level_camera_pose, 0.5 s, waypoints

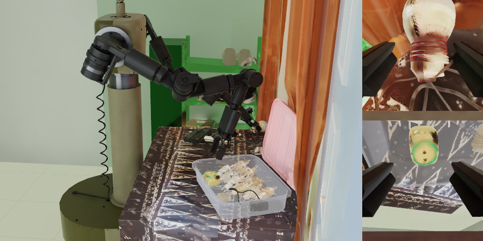R 140 730 1597, -34 93 -15, 26 -6 -96, 61. L 401 837 2184, 63 72 29, 42 0 -91, 61. Base. Camera 864, 0 34 94, 100 0 0
R535682649466593485526494404061 L600709796563572529542500409061 B500500500

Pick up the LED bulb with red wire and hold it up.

R535682649466593485526494404064 L600709796563572529542500409053
